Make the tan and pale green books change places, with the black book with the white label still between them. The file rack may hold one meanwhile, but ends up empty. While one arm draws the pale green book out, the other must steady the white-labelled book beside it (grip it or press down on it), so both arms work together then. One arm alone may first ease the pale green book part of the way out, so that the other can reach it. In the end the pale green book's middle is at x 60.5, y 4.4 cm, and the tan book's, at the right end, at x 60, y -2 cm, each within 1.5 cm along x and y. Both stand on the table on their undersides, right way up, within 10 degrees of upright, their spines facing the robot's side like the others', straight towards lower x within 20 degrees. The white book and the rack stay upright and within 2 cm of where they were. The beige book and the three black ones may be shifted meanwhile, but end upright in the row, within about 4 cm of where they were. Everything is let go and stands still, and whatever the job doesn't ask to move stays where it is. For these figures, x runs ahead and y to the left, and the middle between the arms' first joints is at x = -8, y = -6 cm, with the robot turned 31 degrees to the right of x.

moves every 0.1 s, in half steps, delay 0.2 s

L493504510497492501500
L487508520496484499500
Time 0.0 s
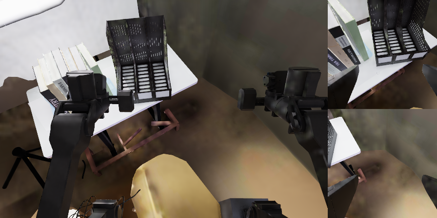C561 R575634341502565576600500498086 L453636343502563578600500498086

L475514541491468499495
L465520556487454498495
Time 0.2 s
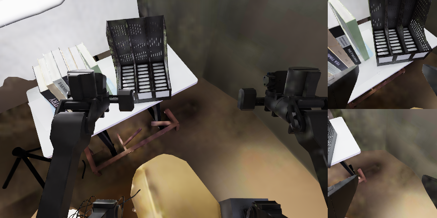C561 R575634341502565576600500498086 L452636344499564577600500501086

L459524566483446496493
L458524568484444495500
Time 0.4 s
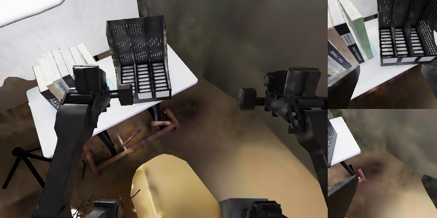C561 R575634341502565576600500498086 L448639350487568572598500517077

L460522565487450494493
L463522560488456492500
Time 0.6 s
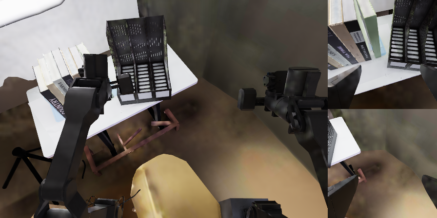C561 R575634341502565576600500498086 L444642357475572564593501536072

L463528564492468495495
L459534569495480497495
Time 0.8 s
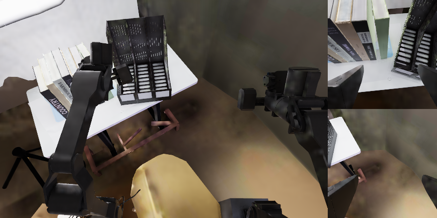C561 R575634341502565576600500498086 L441644361468575558588501547072

L466532559498490499500
L472524546
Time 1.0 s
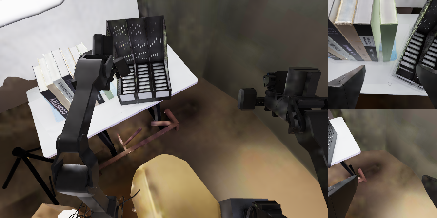C561 R575634341502565576600500498086 L438647367464577552583501556067

L487510523
L497502508
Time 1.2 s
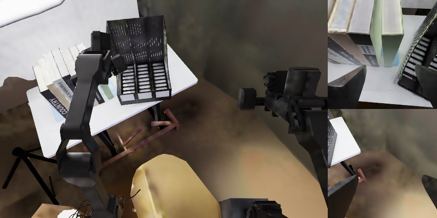C561 R575634341502565576600500498086 L434651373462578551581501558065

hold
hold
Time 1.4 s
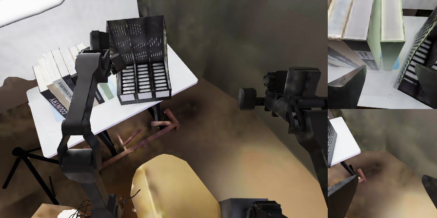C561 R575634341502565576600500498086 L433652375462578551581502558065

hold
hold
